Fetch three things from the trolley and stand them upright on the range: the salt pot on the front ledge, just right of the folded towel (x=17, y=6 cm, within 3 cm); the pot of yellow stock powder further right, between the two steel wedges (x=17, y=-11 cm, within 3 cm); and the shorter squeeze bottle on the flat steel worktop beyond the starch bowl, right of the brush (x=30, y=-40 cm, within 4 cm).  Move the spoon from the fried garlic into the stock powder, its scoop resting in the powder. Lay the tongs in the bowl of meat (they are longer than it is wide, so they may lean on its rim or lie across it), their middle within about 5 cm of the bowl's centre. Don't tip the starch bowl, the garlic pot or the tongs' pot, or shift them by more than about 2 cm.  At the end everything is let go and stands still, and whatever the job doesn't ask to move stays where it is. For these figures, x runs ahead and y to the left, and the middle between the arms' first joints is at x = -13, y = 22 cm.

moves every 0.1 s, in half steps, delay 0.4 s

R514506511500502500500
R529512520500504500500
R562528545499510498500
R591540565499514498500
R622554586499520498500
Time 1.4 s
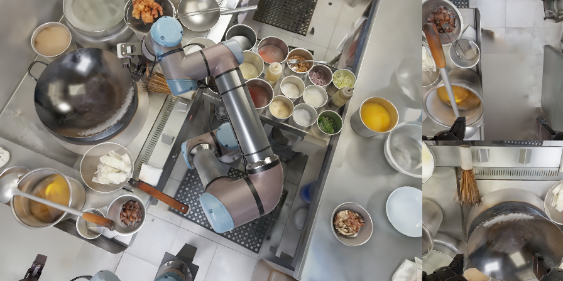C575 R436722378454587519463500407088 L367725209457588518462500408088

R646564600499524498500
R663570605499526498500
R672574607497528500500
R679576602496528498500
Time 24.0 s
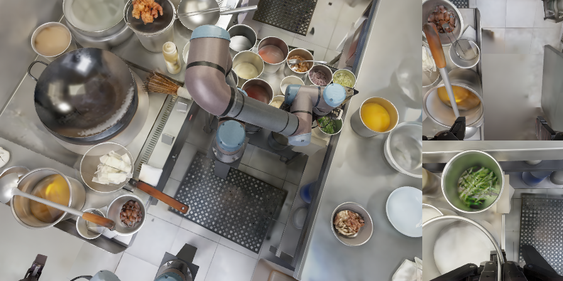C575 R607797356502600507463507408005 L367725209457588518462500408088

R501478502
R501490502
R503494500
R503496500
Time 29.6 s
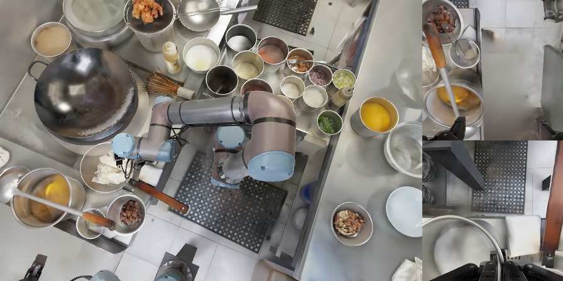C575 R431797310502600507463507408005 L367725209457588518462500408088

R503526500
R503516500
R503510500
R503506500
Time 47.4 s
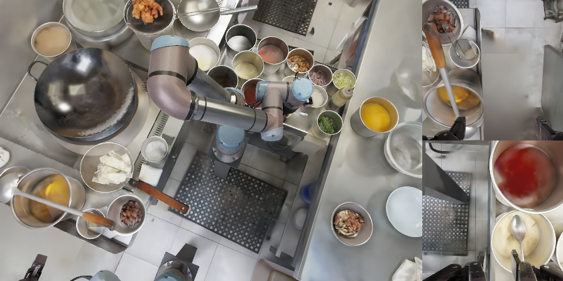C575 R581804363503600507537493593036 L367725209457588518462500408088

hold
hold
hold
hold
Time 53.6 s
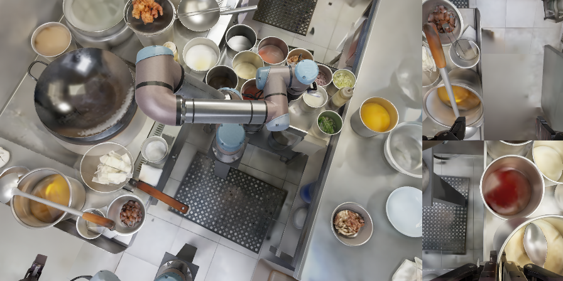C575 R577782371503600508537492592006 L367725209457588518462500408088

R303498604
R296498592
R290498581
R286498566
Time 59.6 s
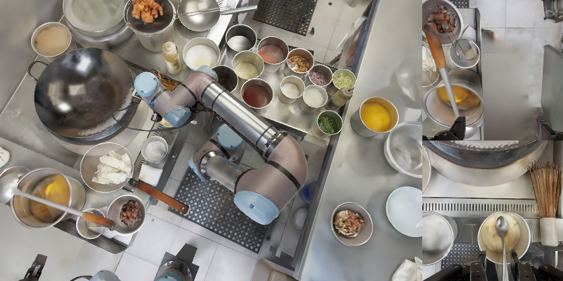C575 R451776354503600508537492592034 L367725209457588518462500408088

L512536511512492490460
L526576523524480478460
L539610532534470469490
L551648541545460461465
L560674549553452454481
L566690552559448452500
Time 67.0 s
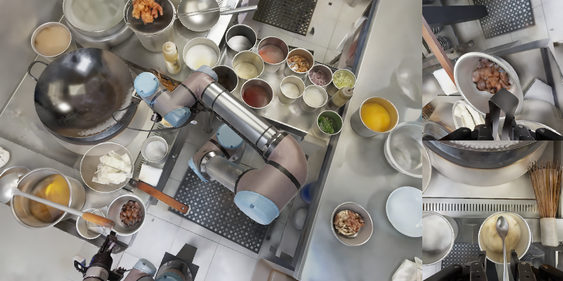C575 R451776354503600508537492592034 L399798231494576565436547440022

hold
hold
L500502500498506504490
L501504502499512508490
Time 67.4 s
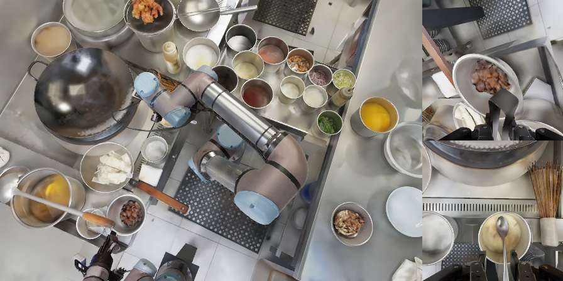C575 R451776354503600508537492592034 L399799231494576565433545441022

L503508503496528521490
L504514505496542529490
L505520506497558541490
L506524508497570547490
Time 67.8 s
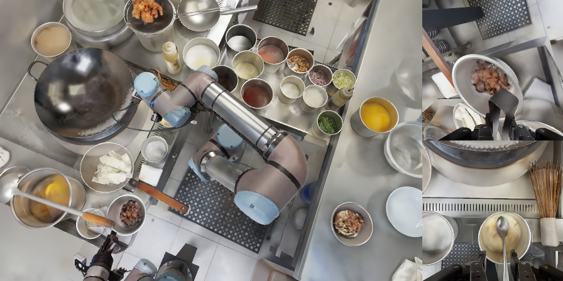C575 R451776354503600508537492592034 L399799231494576565432545442022

L509528511499578552490
L510530512502582553490
L513532516506584555490
L514532517507586553490
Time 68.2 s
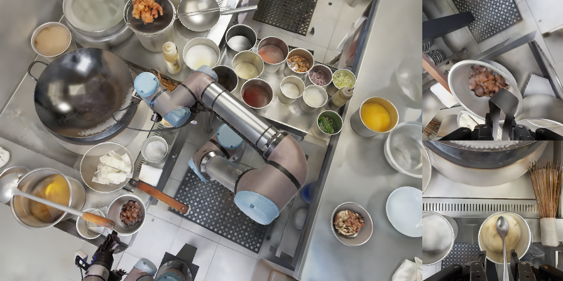C575 R451776354503600508537492592034 L400800232496577564419535453022

L516534523513586554490
L519534526515586553490
L521534529519582552490
L525534531522578549490
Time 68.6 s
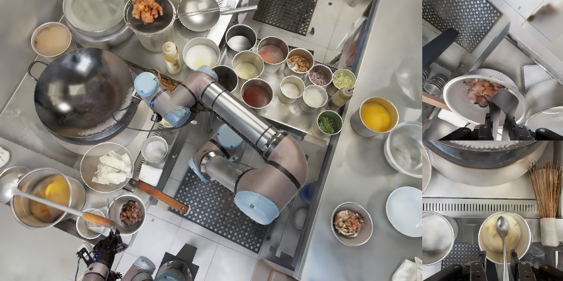C575 R451776354503600508537492592034 L401804233501576565403515484022

L524534529523568544490
L524534529523558538490
L519536523518544529490
L515538519515534521490
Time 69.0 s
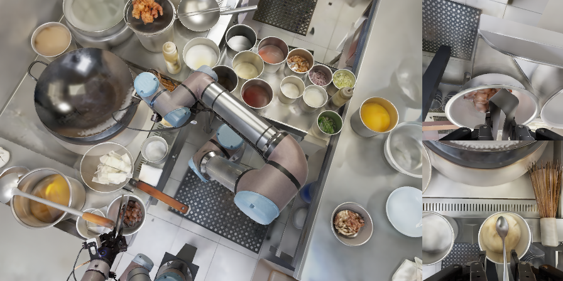C575 R451776354503600508537492592034 L403808236508573567402493520022

L510528512509522514490
L506520508506512508490
L504510505504506505490
L503504503
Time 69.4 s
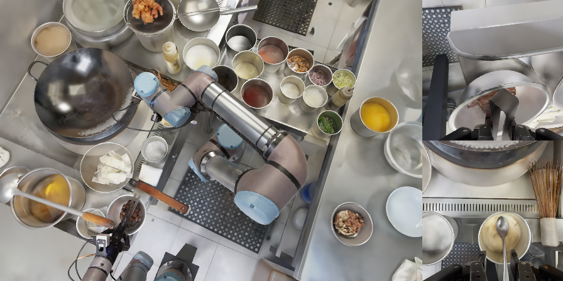C575 R451776354503600508537492592034 L406813240514569571413475542022

hold
hold
hold
hold
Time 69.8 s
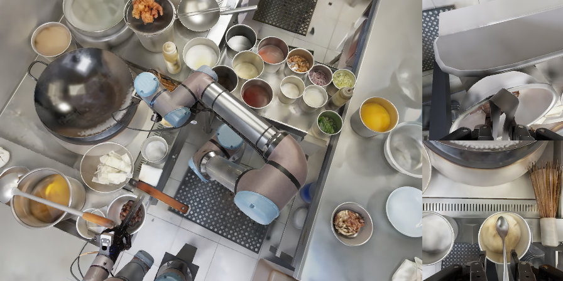C575 R451776354503600508537492592034 L407815241516568572417470547022

L499498498499500498524
L499496498499500498524
L499494496499500498524
L497492497500500500524
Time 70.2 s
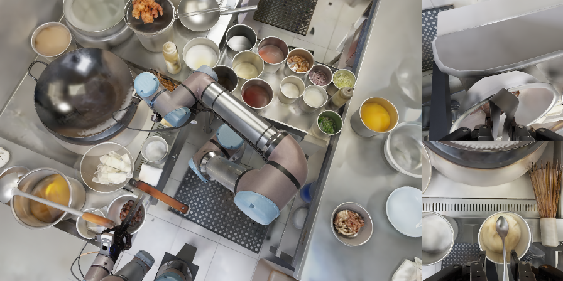C575 R451776354503600508537492592034 L407815241516567572418469547022

L496476493500500500523
L496462488500500500508
L491426474
L490396459
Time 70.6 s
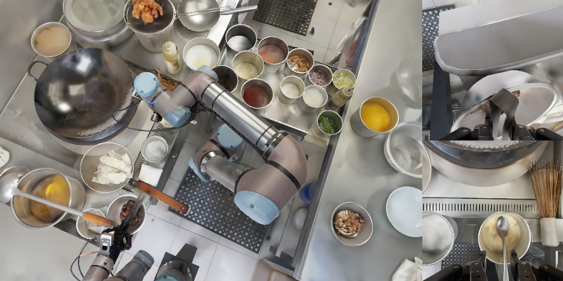C575 R451776354503600508537492592034 L407815241517567572417470548029

L488380450
L487374443
L491390448
L493408454
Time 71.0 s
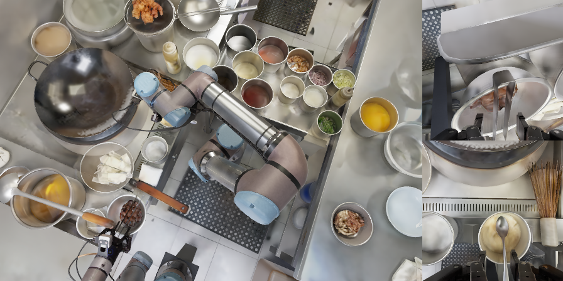C575 R451776354503600508537492592034 L407811239517568572417470548045

L496436467
L496460480
L498478488
L499490496
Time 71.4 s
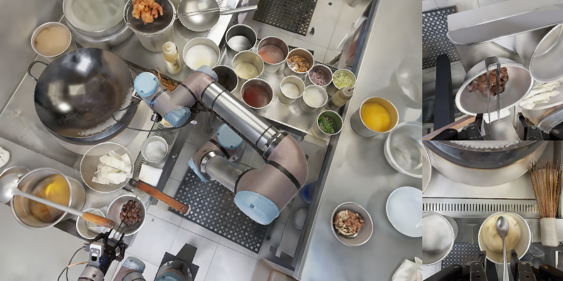C575 R451776354503600508537492592034 L405797233517568572417470548045

L499494498
hold
hold
hold
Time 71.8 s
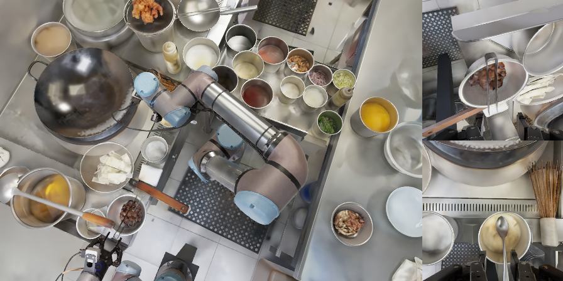C575 R451776354503600508537492592034 L405791230517567572417470548045

hold
hold
hold
hold
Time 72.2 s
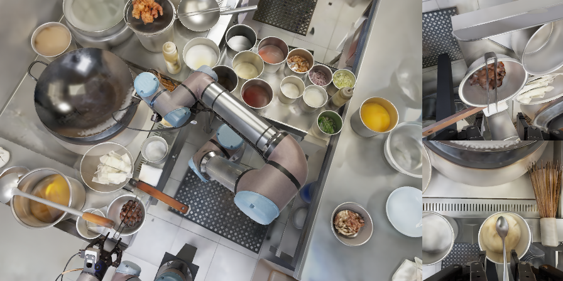C575 R451776354503600508537492592034 L405790230517567572417470548045

hold
hold
hold
hold
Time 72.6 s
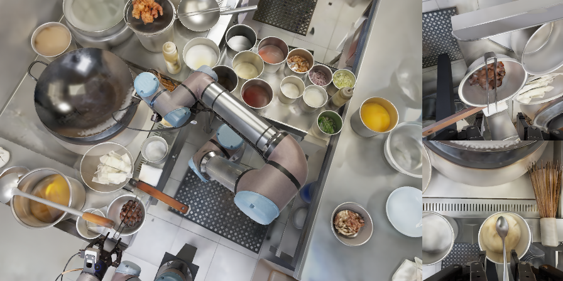C575 R451776354503600508537492592034 L405790230517567572417470548045

hold
hold
hold
hold
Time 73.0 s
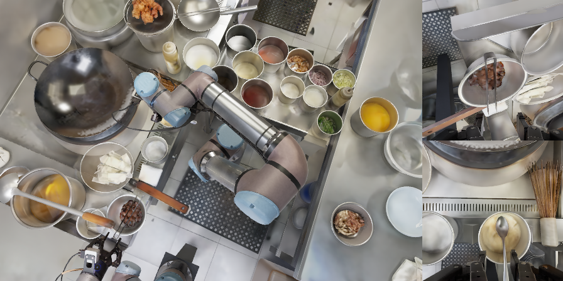C575 R451776354503600508537492592034 L405790230517567572417470548045

hold
hold
hold
hold
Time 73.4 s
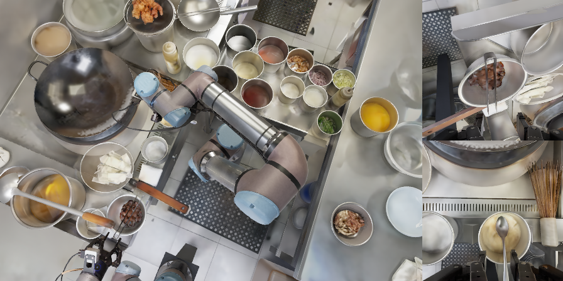C575 R451776354503600508537492592034 L405790230517567572417470548045

done
